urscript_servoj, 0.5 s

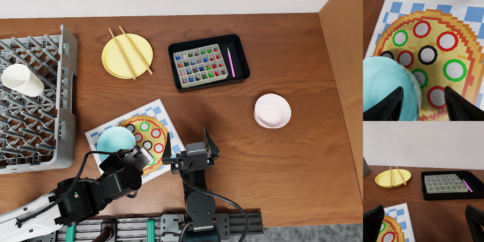R joints 5 2 1 -6 -2 0, 243 -231 168, 99 10 -12, 10 -99 1, 91. L joints -69 97 50 -14 -23 -10, 202 -71 55, 54 -26 -80, -71 -64 -27, 45. Camera 135 -204 699, 27 -3 -96, -4 -100 2
servoj([0.0822, 0.0345, 0.0134, -0.1034, -0.0369, -0.0073]) # right
rq_move(0) # right
servoj([-1.2068, 1.6999, 0.8665, -0.2507, -0.4074, -0.1737]) # left
rq_move(127) # left

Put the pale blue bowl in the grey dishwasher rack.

servoj([-1.1889, 1.7029, 0.8294, -0.2494, -0.3876, -0.1532]) # left
rq_move(129) # left
